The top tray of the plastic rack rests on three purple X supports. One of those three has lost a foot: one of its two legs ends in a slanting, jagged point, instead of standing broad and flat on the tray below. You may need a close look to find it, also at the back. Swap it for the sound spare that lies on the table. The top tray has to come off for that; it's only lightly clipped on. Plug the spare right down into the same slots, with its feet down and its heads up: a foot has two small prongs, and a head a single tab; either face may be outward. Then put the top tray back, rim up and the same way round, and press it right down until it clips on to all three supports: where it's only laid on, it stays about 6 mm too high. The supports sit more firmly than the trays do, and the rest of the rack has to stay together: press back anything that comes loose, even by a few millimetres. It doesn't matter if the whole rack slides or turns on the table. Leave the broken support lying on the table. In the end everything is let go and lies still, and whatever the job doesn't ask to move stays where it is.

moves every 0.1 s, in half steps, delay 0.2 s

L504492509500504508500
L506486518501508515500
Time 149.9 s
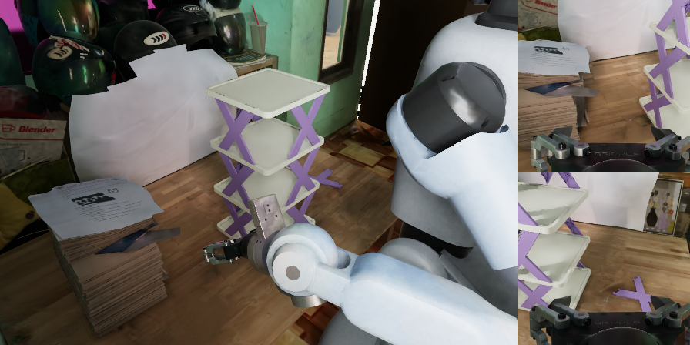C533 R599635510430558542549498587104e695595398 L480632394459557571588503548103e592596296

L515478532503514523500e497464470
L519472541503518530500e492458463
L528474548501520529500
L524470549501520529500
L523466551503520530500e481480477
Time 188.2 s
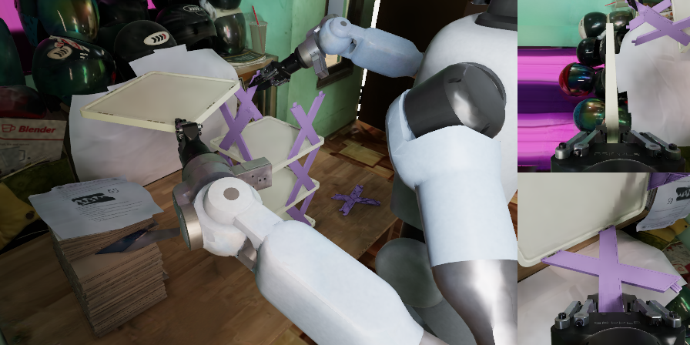C533 R494602534421558520442441443031e641584510 L461572413462500592500600500015e555594286

R502528499e506494501
R503528497e505494503
R502518499
R502520499
R503520497
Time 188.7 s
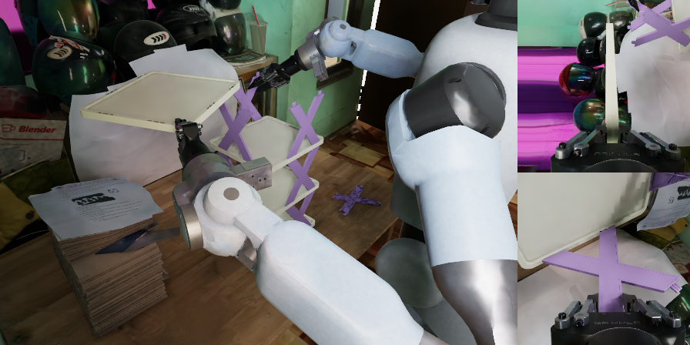C533 R494603535421558521442441443031e642584510 L461572413462500592500600500015e555594286

R503520497
R503520497
R503520497
R503520497
R505516497499500498523
R505512497499500498523
R504506499499500498520
R500488502500500500507
R510480502
R519476498
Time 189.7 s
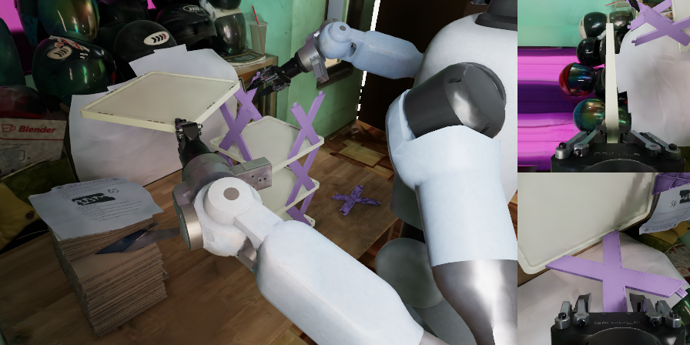C533 R495605534422559520441442444053e643583510 L461572413462500592500600500015e555594285

R534466496 Le498486491
R543460492 Le498484491
R545452500
R542448504
R537446511
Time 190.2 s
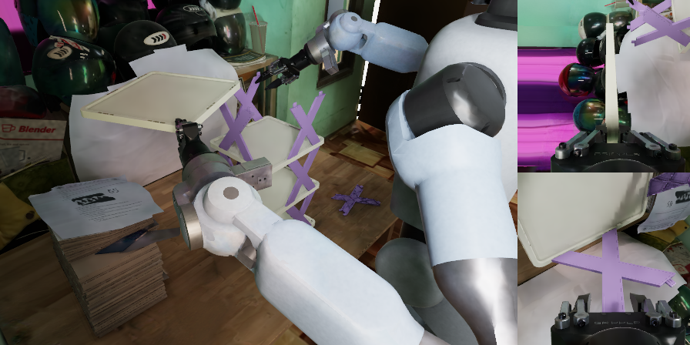C533 R504598533422559520441441444053e649580511 L461572413462500592500600500015e555593285

R532446514
R529452515
R527456515
R524460512 L516502520504500499490e499494498
R522462511e522470503 L530504540509502498490e498502501
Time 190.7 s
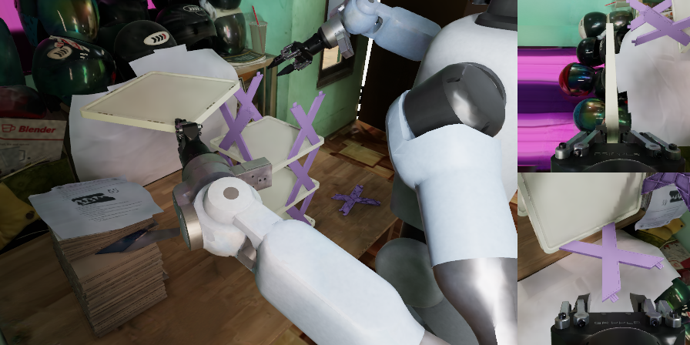C533 R512587536422559520441442444053e656574511 L461572413462500592500600500015e555593285

R519468508e520472503 L548510558509506496490
R513474507 L549508563510504494490
R510482502 L551506563510504494490
R507486504 L536500541507504497490
R507484506 L534500539506506499490
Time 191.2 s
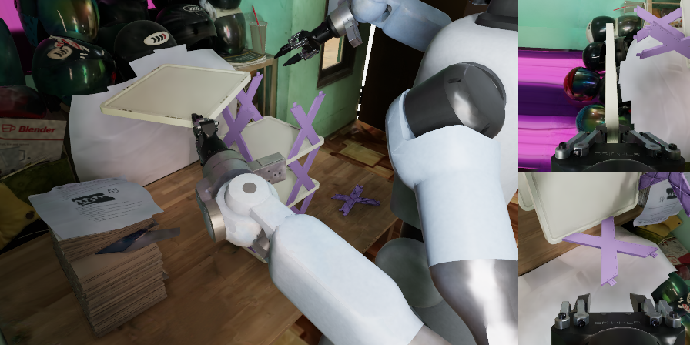C533 R517581537422559520442442444053e660569511 L470574425462495592503600507015e554595286

R509482504 L540502548506506499490
R511480507 L554504560509508498490
R505486505e510480500 L536498539507504497490
R505486505e510480502 L539498536504506499490
R507486504 L547500544504510501490
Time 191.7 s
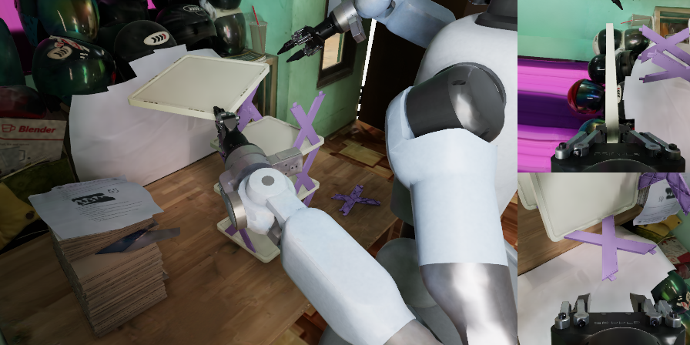C533 R519578538422559520442441444053e662567511 L479574436466490594505599512015e551599289

R507484506 L561498553504514501490
R505490503 L539498534502508500490
R505488505 L536498537500510502490
R505486505 L542504549497514503490
R507484506 L550504559497518503490
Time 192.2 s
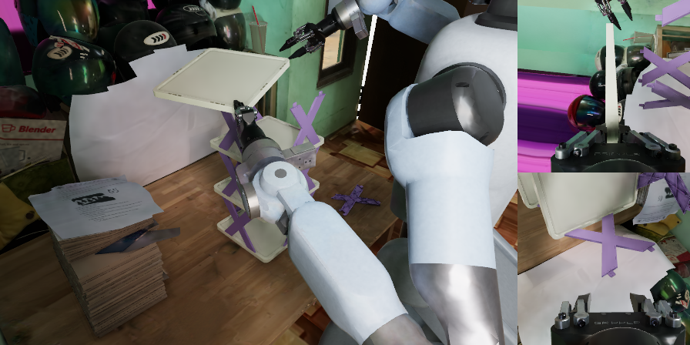C533 R520576539422559520442442444053e664564511 L489575445473489596505599513015e546602293

R505488505e508484500 L530504538500512502490
R505488505e508482500 L525506541497514503490
R505490503 L529512554492518506490
R505488505 L533512561492520506490
R501492502 L521506542495512505490
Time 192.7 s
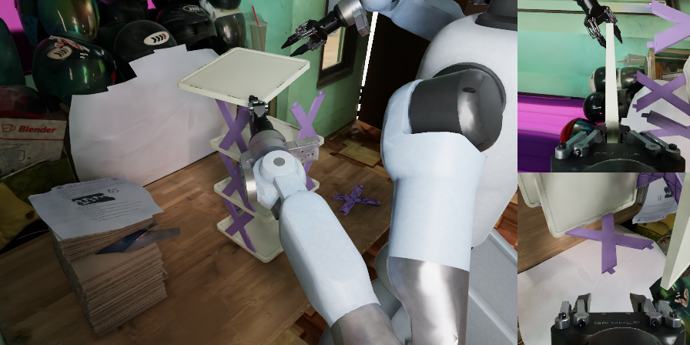C533 R522574539422559520441442444053e665562511 L498577457487492599504600508015e536605298

R501492502 L515514532495512505490
R503492505 L514520530495512505490
R503490505 L510524529493512503490
R503490505 L509518525495510503490
R503492505e508486500 L506514520497508503490
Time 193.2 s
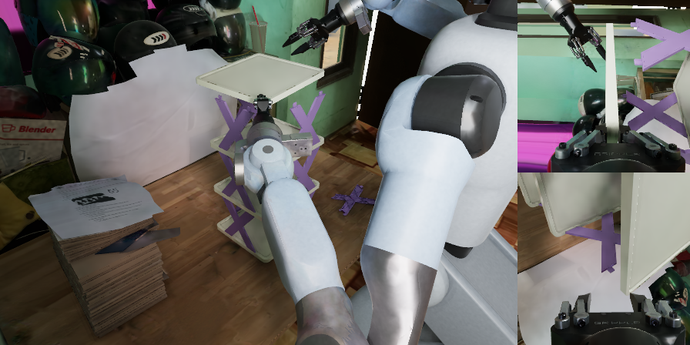C533 R523573539422559520442442444053e666561511 L503581466499497600501600503015e525607305

R503492505e508484500 L507512516497506503490
R501494504 L506510512498504501490
R500496502 L504508509498504501490
R501492502 L503506507
R505490505
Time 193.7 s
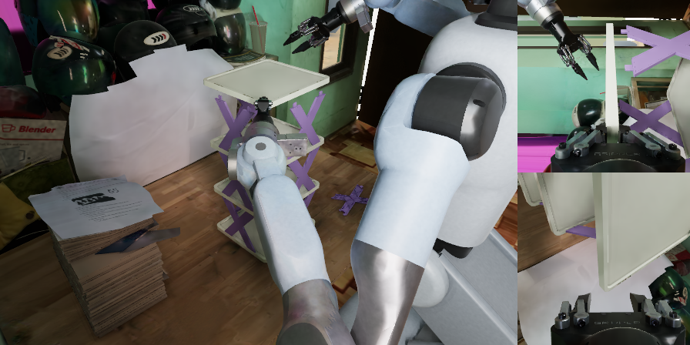C533 R523572540422559520442442443053e667559511 L505584469504499600499600501015e521608308

R507488506
R507488506
R503490505
R501494502
R501496502
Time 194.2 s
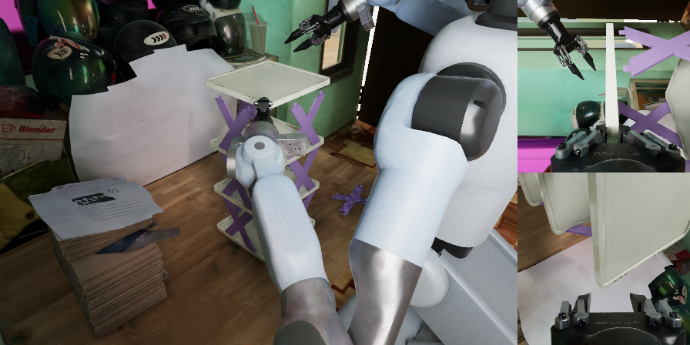C533 R524571540422559520442442444053e667559511 L505584470505499600499600501015e521608309

R500496502
R500496502
R500496502
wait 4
L500504498
L501508496
L501514494
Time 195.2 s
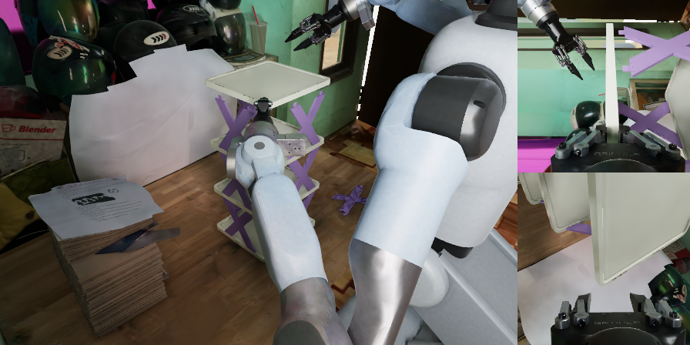C533 R524570540422559520442442444053e668559511 L505584470505499600499600501015e521608309

L499518496499498498490
L499520498496498499490
L499522498
L500522498496500499490
L500522498
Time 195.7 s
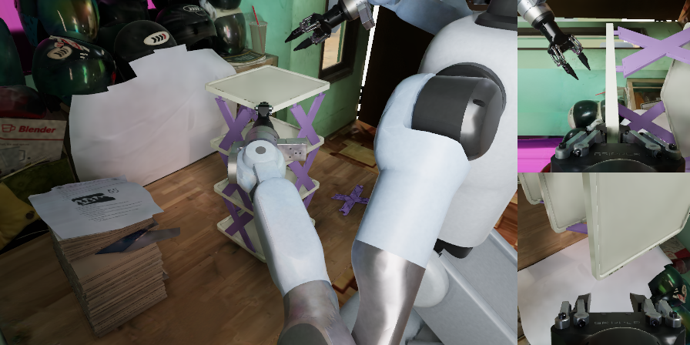C533 R524570540422559520442442444053e667559511 L505587469504501600499600500015e522608308

L500522500494500499490
L500524500494500499490
L500526500494500499490
L498528500
L500524498
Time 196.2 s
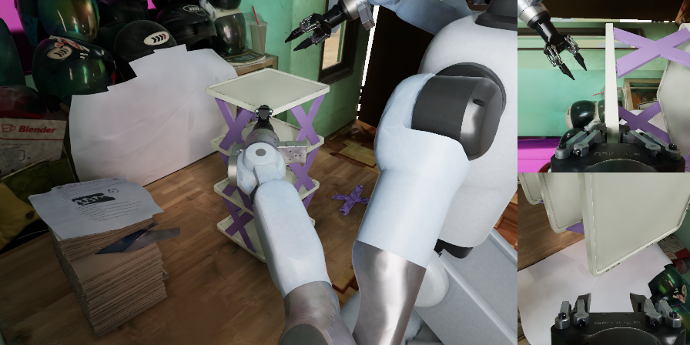C533 R524570540422559520442442444053e667559511 L505589469504502600499600498015e522608307

L500522498
L500522498
L500520498
L500520498
L500522498
L500522498
L500520498
L500520498
L500516498496500499527
L500510498498500500527
L500502498502500499523
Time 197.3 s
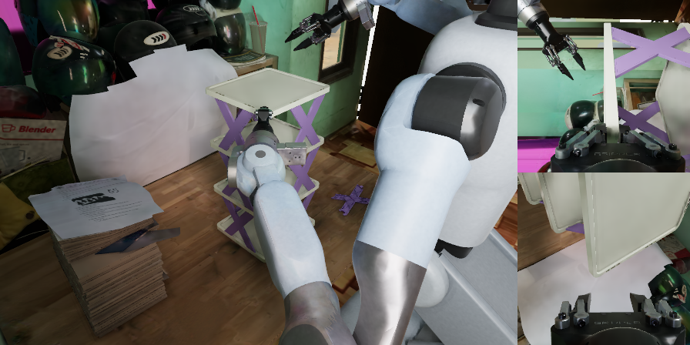C533 R524570540422559520442442444053e667559511 L505590469504502600499600498017e523608307

L500492500506500499508
L497498485
L497504469
L498506448
L498504438
